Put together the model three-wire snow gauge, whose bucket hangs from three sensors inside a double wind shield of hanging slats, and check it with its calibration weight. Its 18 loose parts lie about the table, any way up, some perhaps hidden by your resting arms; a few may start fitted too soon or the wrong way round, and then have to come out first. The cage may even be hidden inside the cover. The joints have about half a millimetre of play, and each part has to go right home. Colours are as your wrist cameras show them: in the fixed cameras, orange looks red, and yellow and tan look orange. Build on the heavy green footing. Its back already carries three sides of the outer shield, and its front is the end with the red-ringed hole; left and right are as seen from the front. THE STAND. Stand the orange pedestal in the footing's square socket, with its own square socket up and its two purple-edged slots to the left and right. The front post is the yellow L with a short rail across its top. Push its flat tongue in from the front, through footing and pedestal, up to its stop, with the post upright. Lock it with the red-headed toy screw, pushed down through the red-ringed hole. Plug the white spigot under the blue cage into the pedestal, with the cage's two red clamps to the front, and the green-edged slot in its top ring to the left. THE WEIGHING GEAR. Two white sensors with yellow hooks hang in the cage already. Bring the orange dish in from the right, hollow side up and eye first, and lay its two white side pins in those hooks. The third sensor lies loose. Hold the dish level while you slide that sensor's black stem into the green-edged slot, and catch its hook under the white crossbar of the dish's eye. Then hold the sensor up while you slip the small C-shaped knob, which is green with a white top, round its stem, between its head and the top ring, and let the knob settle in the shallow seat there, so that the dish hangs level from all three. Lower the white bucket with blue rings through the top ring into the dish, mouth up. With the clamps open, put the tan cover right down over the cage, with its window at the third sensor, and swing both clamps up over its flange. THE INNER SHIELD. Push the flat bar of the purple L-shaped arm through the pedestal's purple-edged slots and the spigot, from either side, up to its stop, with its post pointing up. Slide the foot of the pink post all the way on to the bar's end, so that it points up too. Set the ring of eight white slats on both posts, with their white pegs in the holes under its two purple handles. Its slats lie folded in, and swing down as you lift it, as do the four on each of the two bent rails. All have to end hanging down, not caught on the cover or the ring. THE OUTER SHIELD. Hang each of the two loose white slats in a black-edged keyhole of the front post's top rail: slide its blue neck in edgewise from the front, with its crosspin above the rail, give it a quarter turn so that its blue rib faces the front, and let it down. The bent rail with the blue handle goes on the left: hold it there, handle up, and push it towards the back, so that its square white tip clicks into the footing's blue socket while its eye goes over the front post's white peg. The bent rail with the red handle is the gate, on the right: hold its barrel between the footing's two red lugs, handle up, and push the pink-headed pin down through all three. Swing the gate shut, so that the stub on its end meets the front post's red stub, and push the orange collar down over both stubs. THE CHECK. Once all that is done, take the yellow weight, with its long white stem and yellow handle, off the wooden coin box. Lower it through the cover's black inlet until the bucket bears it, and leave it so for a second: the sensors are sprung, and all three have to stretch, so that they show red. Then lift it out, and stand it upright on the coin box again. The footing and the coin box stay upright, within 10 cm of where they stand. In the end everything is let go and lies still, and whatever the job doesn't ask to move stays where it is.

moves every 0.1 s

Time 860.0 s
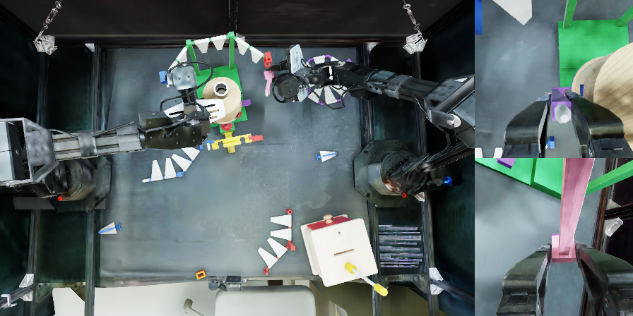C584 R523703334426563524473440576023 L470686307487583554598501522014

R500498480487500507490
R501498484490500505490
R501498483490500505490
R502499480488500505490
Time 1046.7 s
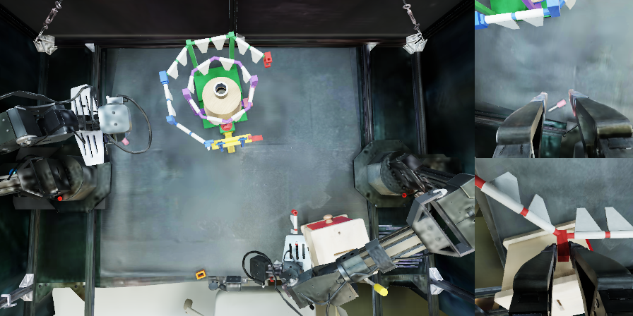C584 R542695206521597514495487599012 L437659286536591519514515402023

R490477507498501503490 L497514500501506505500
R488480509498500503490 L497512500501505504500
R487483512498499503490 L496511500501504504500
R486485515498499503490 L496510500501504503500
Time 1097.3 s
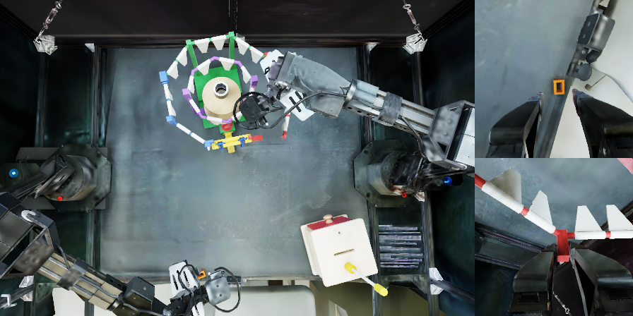C584 R533662306523596517444498583012 L477696188528596504535494406031

L489517492506501502500
L491515494505501501500
L493513496505500501500
L494513497504500501500
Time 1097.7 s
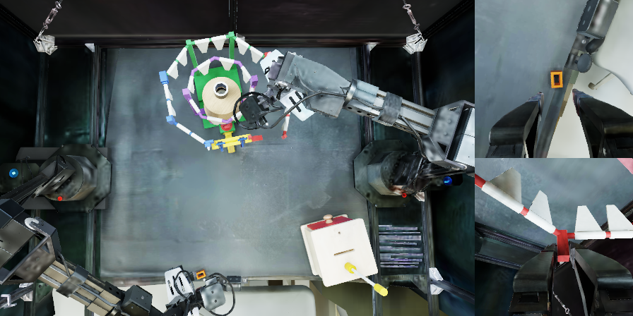C584 R533662306523596517444498583012 L474699186527596507535497406031

L495513497504501501500
L494512497504501501500
L494513497504500502500
L495511499504500502500
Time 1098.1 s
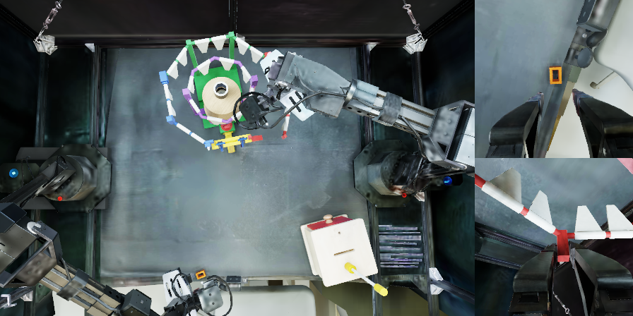C584 R533662306523596517444498583012 L473700184526596508535499406031

L497509500503501501500
L499508500
L499508501
L499508501503500501500
L499508501503500501500
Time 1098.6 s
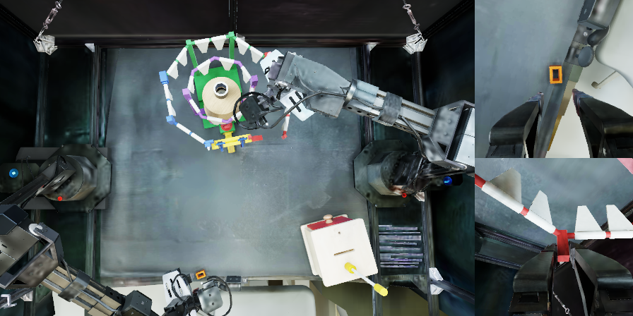C584 R533662306523596517444498583012 L472701184525596510535500406031

L500506501
L500503500
hold
hold
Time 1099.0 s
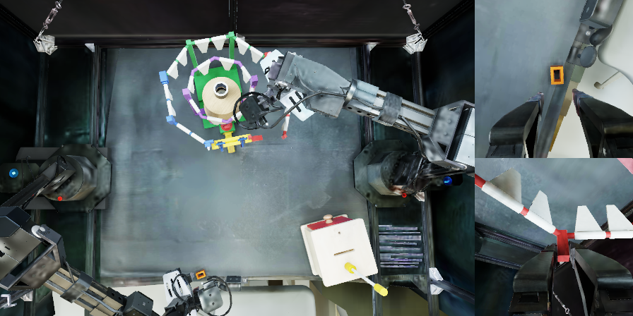C584 R533662306523596517444498583012 L472703184525596511535502406031

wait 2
R499500500500502500490
R497500498499504500490
R496500498500506500490
R495501498500506500490
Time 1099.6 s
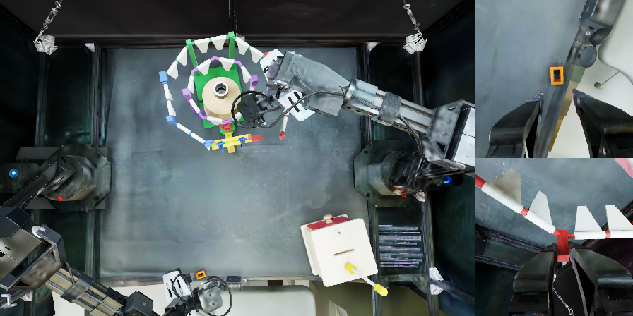C584 R533662306523596516447498584012 L472703184525596511535502406031

R496501498500506499490
R495501498500506499490
R497501499500504499490
R497501499500504499490
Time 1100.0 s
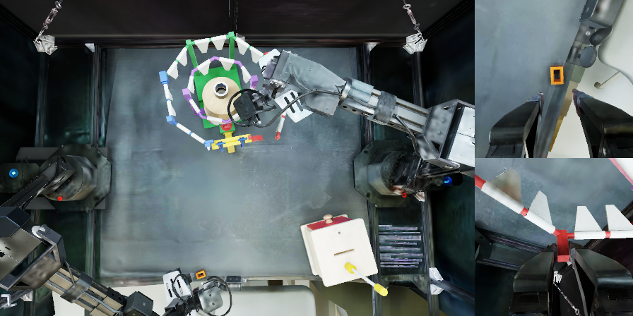C584 R531662305523596515452498588011 L472703184525596511535502406031

R496501498500505499490
R495501499500506499490
R495502498500506499490
R495502498500506499490
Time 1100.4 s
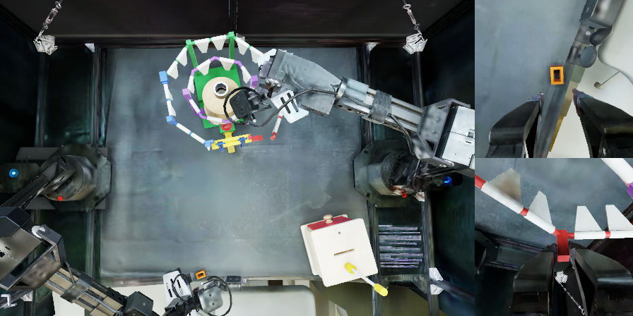C584 R530662304524596513457498590011 L472703184525596511535502406031

R495502498500506499490
R497502499500504499490
R497502499500504499490
R496502499500505499490
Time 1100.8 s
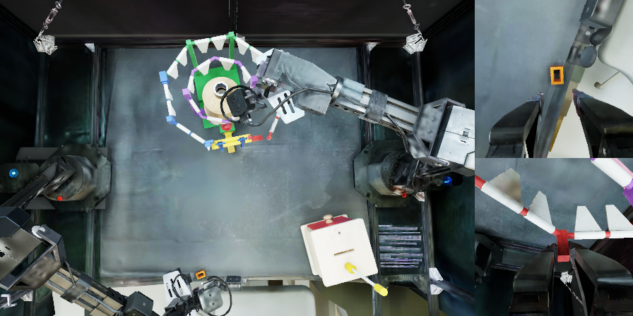C584 R529662304525596512462498592011 L472703184525596511535502406031

R495502499500506499490
R495502499500506499490
R495501499500506499490
R495501499500506499490
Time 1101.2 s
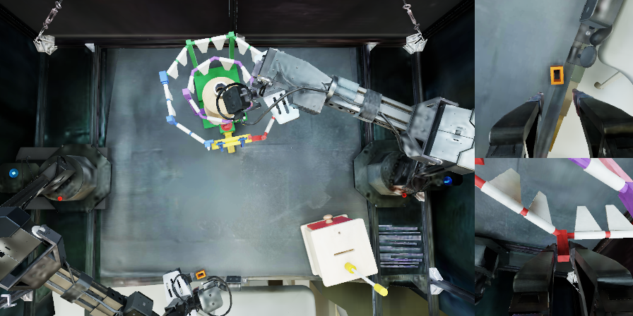C584 R527662303526596511467498594011 L472703184525596511535502406031

R497502500500504499490
R497501499500504499490
R496501500500505499490
R495502499500506499490
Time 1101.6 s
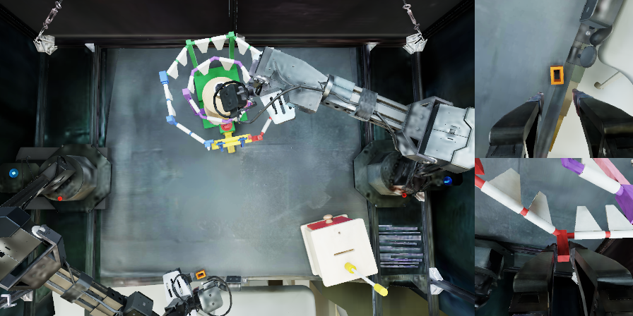C584 R526662303526596509472498596011 L472703184525596511535502406031

R495502499500506499490
R495501499500506499490
R495501499500506499490
R497502499500505499490
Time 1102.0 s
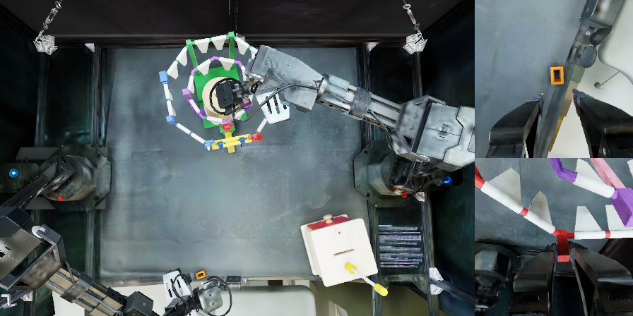C584 R524662303527596507478499598011 L472703184525596511535502406031

R497501499500504499490
R496502500500505499490
R495501499500506499490
R495501499500506499490
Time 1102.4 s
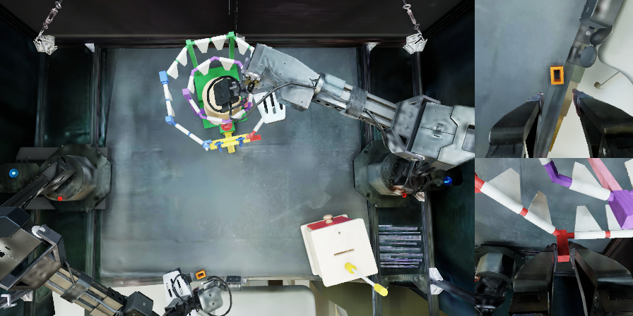C584 R523662302528596506483499599012 L472703184525596511535502406031

R496502499500505500490
R496502500500504500490
R497502500
R497502500
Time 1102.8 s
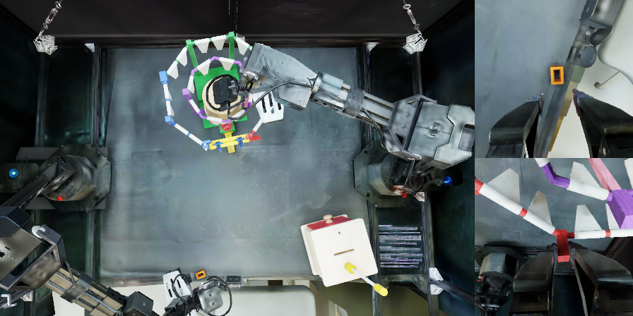C584 R523662302528596505485499599012 L472703184525596511535502406031

R497502499
R497502499
R497502501
R497502501
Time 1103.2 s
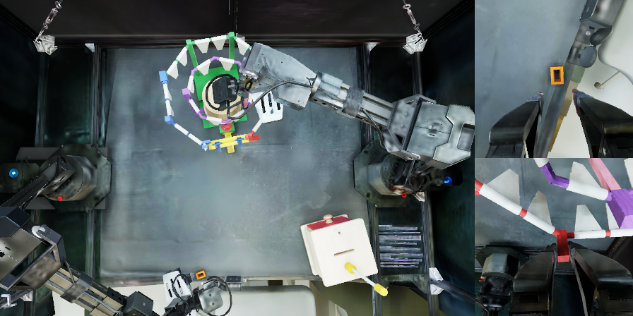C584 R523662302529596505487499599012 L472703184525596511535502406031

R498502501
R498502501
R498502501
R499501500
R500501500
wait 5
R500501500500500500514
R500501500500500500513
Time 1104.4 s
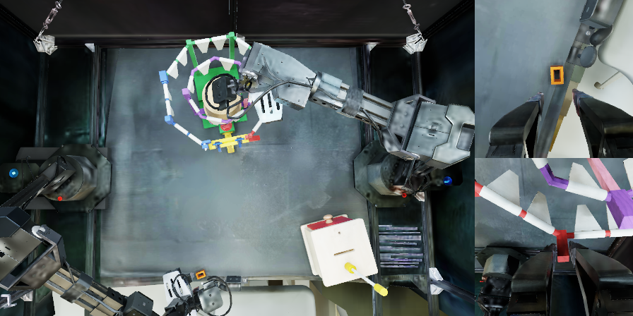C584 R522662302528596505488499599018 L472703184525596511535502406031

R500500500500500500510
hold
R502500501
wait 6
L502509501
